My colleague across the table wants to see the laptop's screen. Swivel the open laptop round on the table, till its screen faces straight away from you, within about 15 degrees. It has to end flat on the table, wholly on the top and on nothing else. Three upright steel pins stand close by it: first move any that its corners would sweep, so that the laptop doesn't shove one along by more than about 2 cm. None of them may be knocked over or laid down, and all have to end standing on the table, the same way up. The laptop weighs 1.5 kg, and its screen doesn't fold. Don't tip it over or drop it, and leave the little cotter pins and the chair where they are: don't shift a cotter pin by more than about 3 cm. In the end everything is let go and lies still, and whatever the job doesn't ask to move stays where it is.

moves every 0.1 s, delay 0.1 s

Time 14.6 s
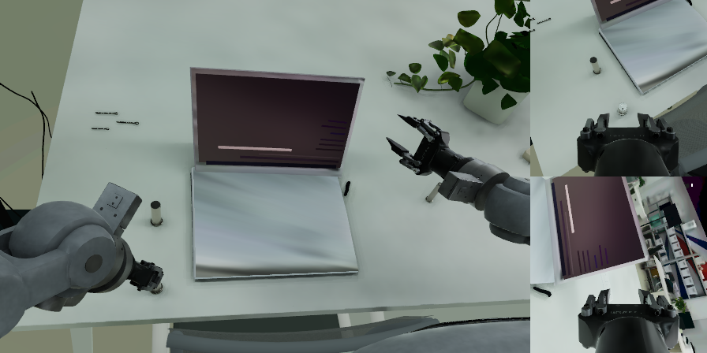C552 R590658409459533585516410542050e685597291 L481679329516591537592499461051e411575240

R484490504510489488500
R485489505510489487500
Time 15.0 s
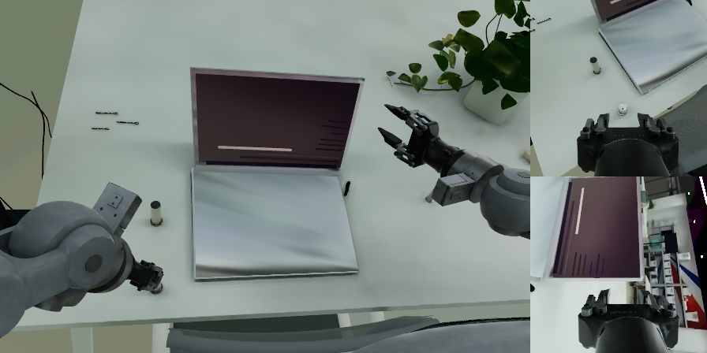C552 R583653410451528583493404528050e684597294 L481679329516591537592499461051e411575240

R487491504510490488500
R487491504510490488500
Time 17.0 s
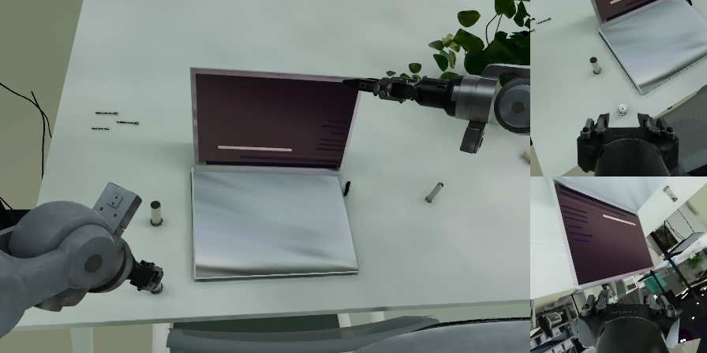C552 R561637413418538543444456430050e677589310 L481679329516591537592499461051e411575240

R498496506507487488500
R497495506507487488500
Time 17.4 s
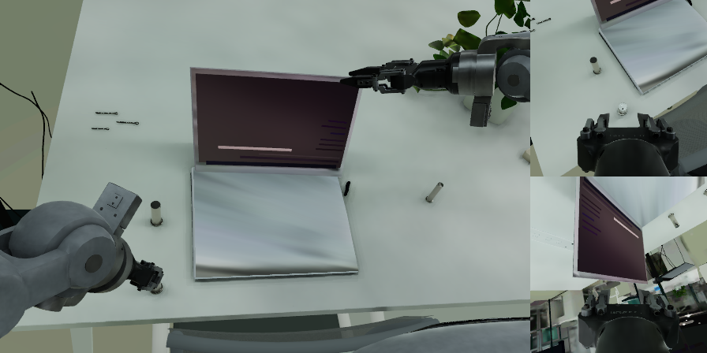C552 R560636413418548530454473415050e672584316 L481679329516591537592499461051e411575240

R497498507506488487500
R496499507505488486500
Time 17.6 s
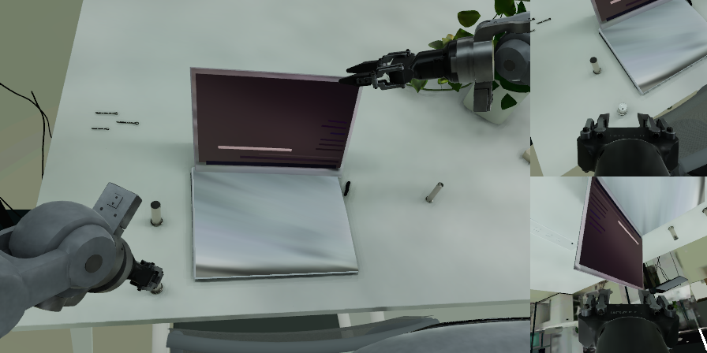C552 R559636414420554524460481410050e669581320 L481679329516591537592499461051e411575240

R494499508505488485500
R494500509505488485500
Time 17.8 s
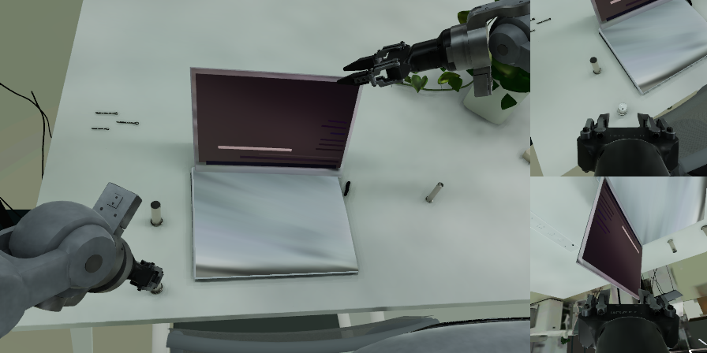C552 R558636415423561519467488406050e664578324 L481679329516591537592499461051e411575240

R493501508505489485500
R493502509505490484500
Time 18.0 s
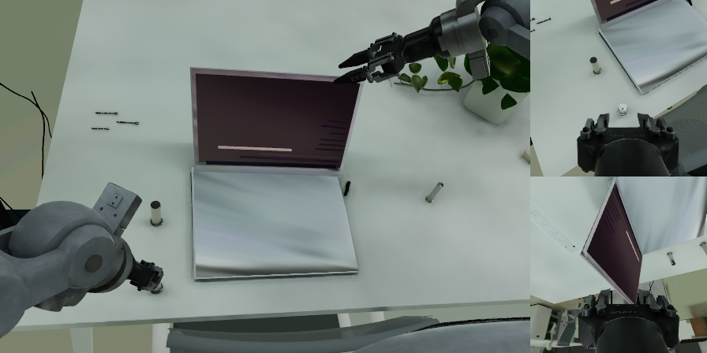C552 R556636416429569515475495403050e659574329 L481679329516591537592499461051e411575240

R491502509505491484500
R490502510504491483500
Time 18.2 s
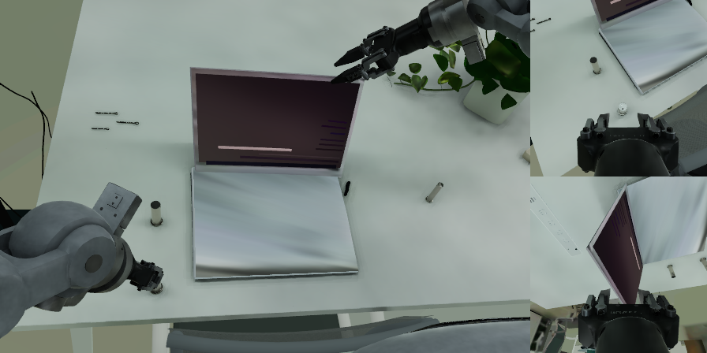C552 R554637417436576512482501402050e653570333 L481679329516591537592499461051e411575240

R489504510504492483500
R488503512504492482500
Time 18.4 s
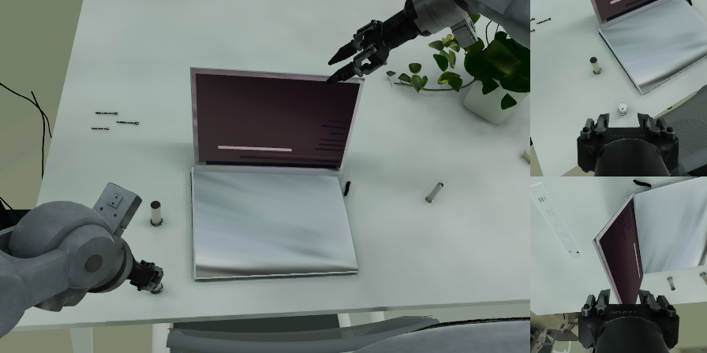C552 R552638418445583511489506401050e646566336 L481679329516591537592499461051e411575240

R488504511504493482500
R488503512504494484500
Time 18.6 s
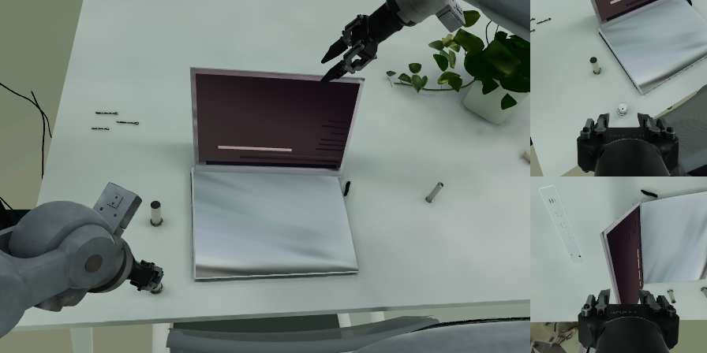C552 R549639420455589510496509401050e637562340 L481679329516591537592499461051e411575240

R492502507502496489500
R495502507502498491500
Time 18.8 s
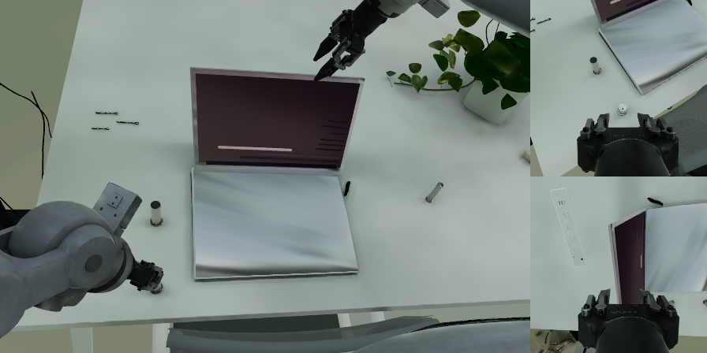C552 R547640421464593510501512401050e629559342 L481679329516591537592499461051e411575240

R497502508502498491500
R495502506502498492500
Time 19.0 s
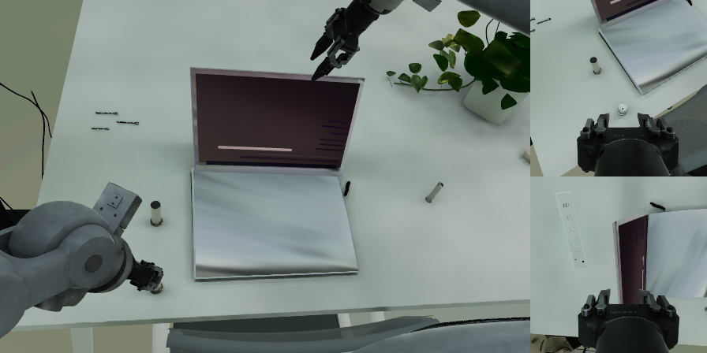C552 R546641422470595511504513401050e624558343 L481679329516591537592499461051e411575240

R495501506502498494500
R498500505501499494500
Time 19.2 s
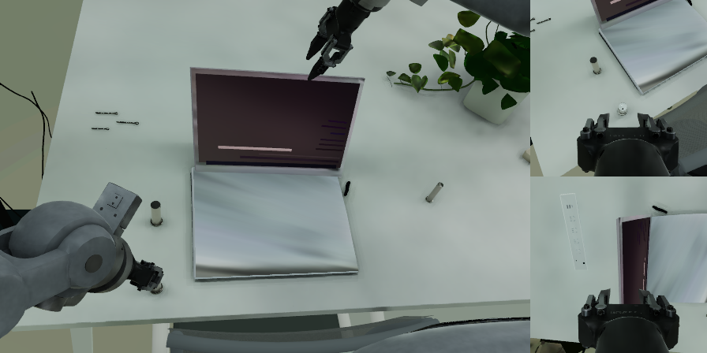C552 R544642423475596512506514401050e619557344 L481679329516591537592499461051e411575240

R497500505501499494500
R496500506501499494500
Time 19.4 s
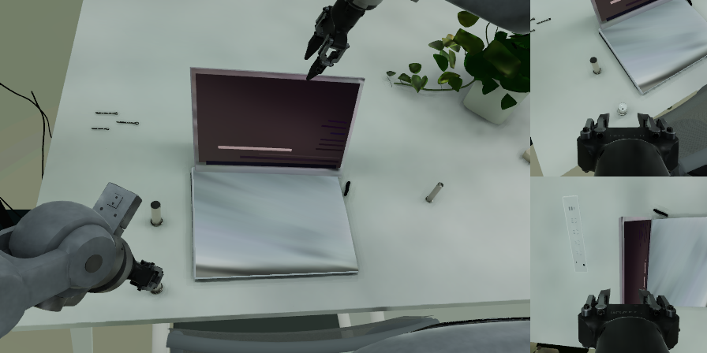C552 R543642424478597512508514401050e616556344 L481679329516591537592499461051e411575240

R498500505501499495500
R500500504
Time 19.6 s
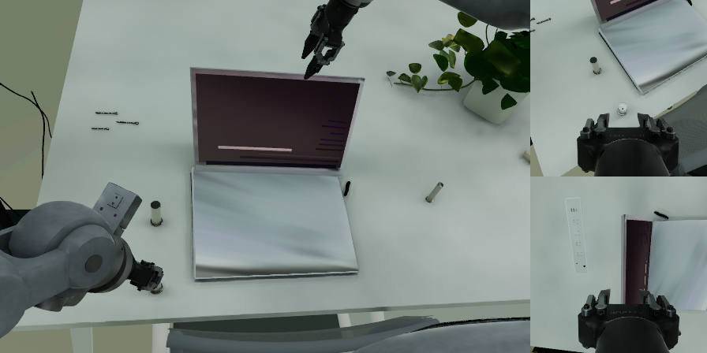C552 R542642424482598512509514401050e612556344 L481679329516591537592499461051e411575240

R502499502
R503499502
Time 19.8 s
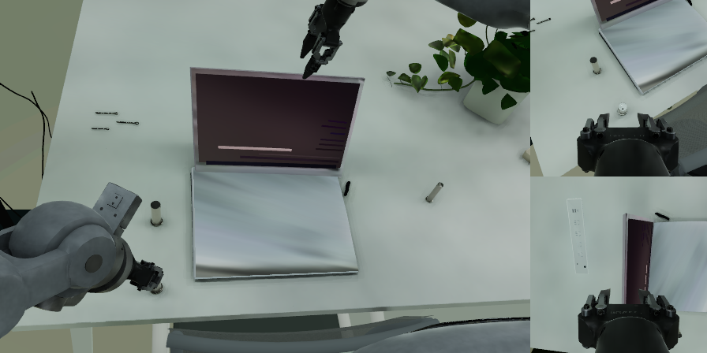C552 R542642425483598512509514401050e611556344 L481679329516591537592499461051e411575240

R502499502
R502499502
R502499501
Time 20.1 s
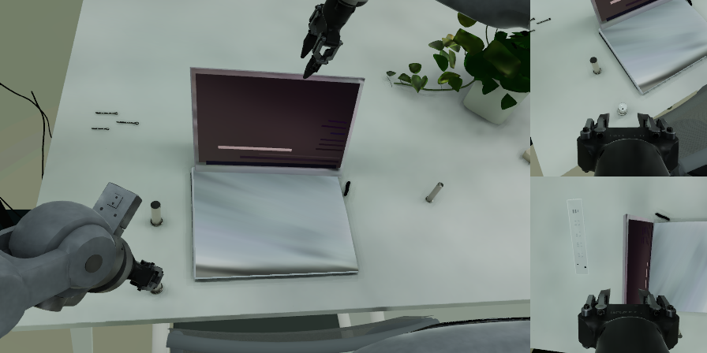C552 R542642425483598512509514401050e611556344 L481679329516591537592499461051e411575240

hold
hold
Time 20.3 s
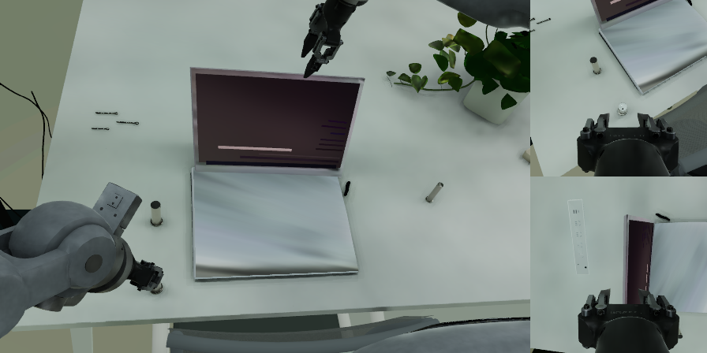C552 R542642425483598513509514401050e611556344 L481679329516591537592499461051e411575240

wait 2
R499508500
R497516501498500500500
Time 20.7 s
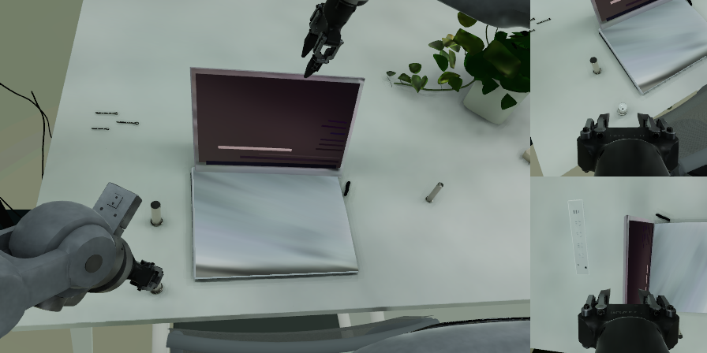C552 R543642425483598513509515402050e610556344 L481679329516591537592499461051e411575240

R495529499496500500500
R493536499495500500500
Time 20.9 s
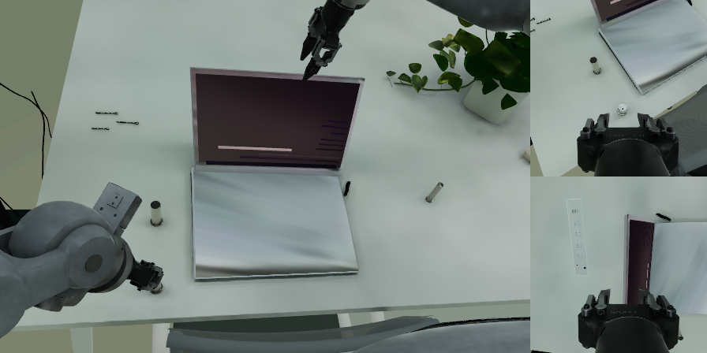C552 R542646425483598512510513401050e609558345 L481679329516591537592499461051e411575240

R493537496495500500500
R494534495495501500500
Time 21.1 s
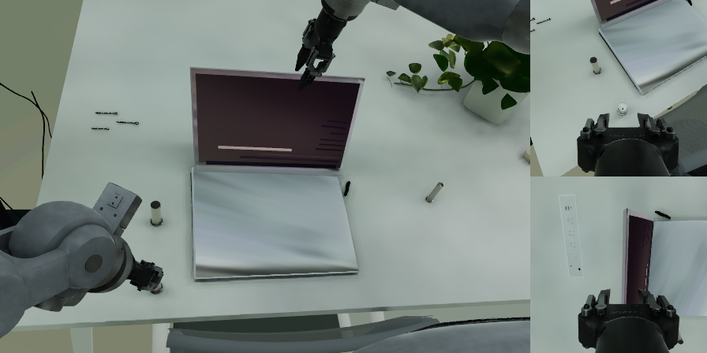C552 R541653425483598508510510401050e605563345 L481679329516591537592499461051e411575240

R495527495496500500495
R495522496497500500495
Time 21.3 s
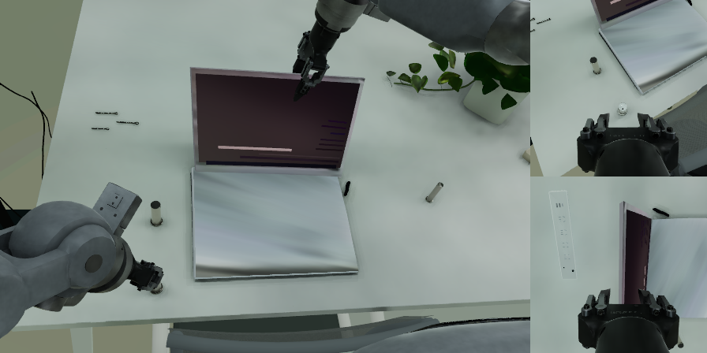C552 R540659424484599505510507401049e602567346 L481679329516591537592499461051e411575240

R496514497498500500495
R497509497
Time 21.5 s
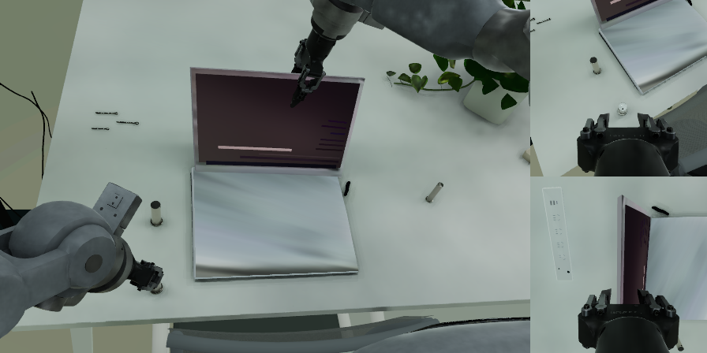C552 R540663424484599503510505401046e601570346 L481679329516591537592499461051e411575240

R498504498499500500460
R498502499500500500460
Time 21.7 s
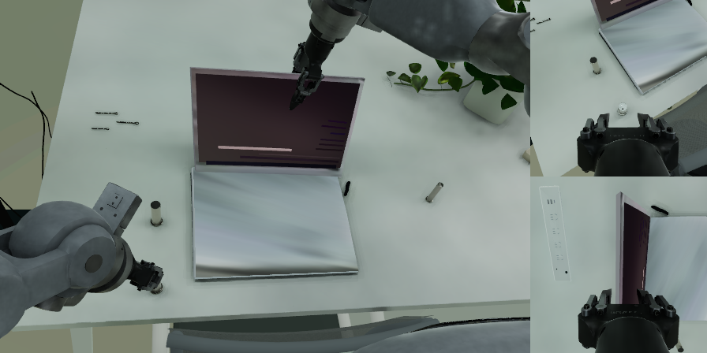C552 R540664423484599503510504401039e600570346 L481679329516591537592499461051e411575240

R498502499500500500467
R498502502501500500473
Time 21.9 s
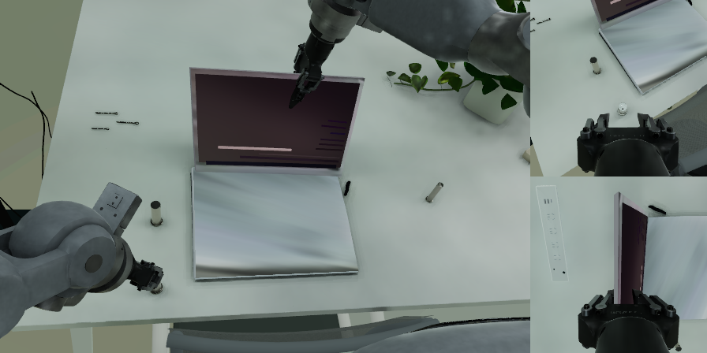C552 R540664422484599502510503401028e600570346 L481679329516591537592499461051e411575240

R498502502501500500473
R498502502501500500473
R498500500
R498498498500500500490
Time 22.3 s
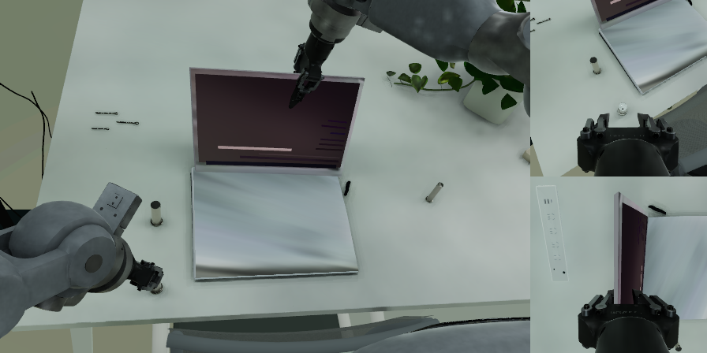C552 R540664422484599502510503401028e600570346 L481679329516591537592499461051e411575240

R499493494498500500490
R500488491497500500490
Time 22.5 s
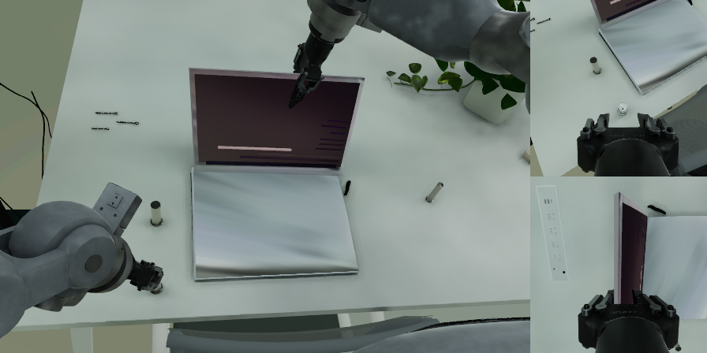C552 R540663421484599501510503401026e600569346 L481679329516591537592499461051e411575240

R500484488496500500475
R500482486496500500478e507492500
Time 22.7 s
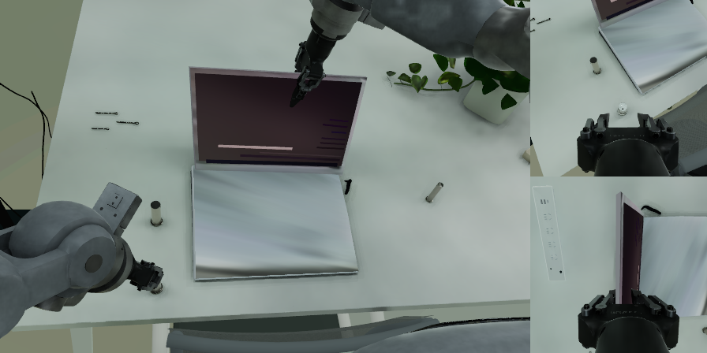C552 R540661419484599498510500400022e601568346 L481679329516591537592499461051e411575240

R500480486496500500480
R499478486496500500484
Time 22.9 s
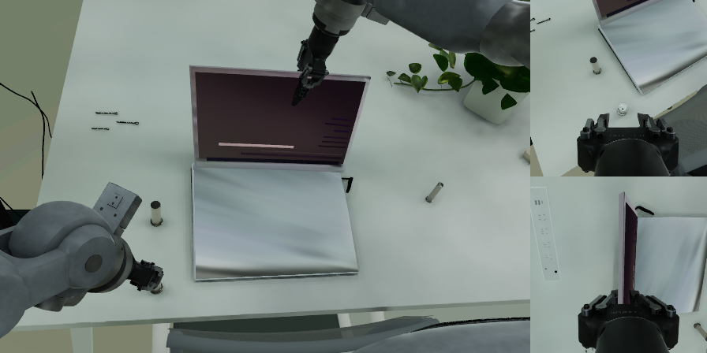C552 R540658416485599495510497401016e602566346 L481679329516591537592499461051e411575240

R499476486496500500486
R499475487497500500489
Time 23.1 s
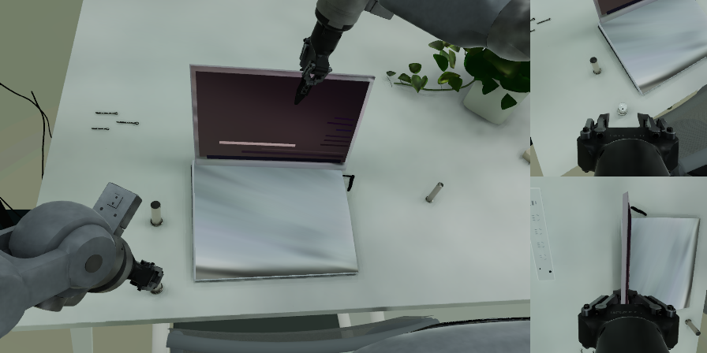C552 R541654412486599491510493401010e603564346 L481679329516591537592499461051e411575240

R499477491498500500492
R499478495499500501495
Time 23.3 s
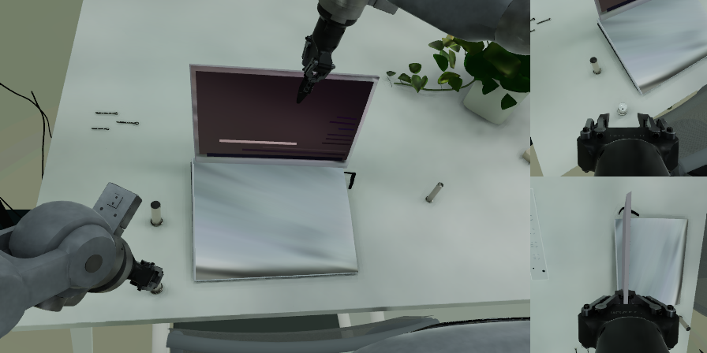C552 R541651409486598489510490401006e604562345 L481679329516591537592499461051e411575240

R499483496499501501495
R496487498499501502495e499490498
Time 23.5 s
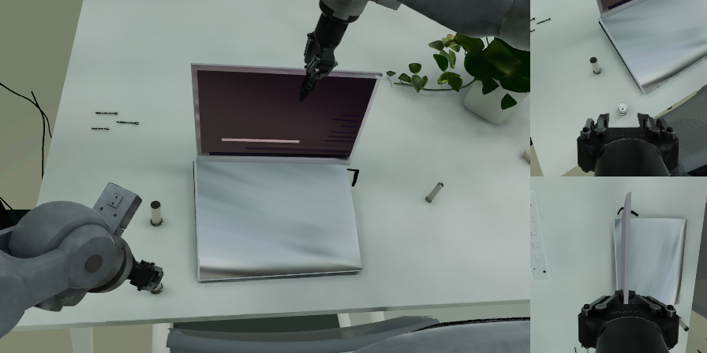C552 R542649409487599489510490401006e605560345 L481679329516591537592499461051e411575240

R494491499e497492499
R496491500
